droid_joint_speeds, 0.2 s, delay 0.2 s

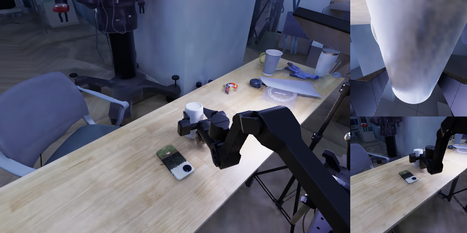R joints -26 166 87 82 0 -179, 561 -268 107, 90 -43 5, 43 90 1, 72. Camera 165 248 595, 54 -56 -62, -72 -70 0

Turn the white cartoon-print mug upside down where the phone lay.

[0.02, 0.02, -0.06, 0.08, 0.03, 0.00, 0.18]
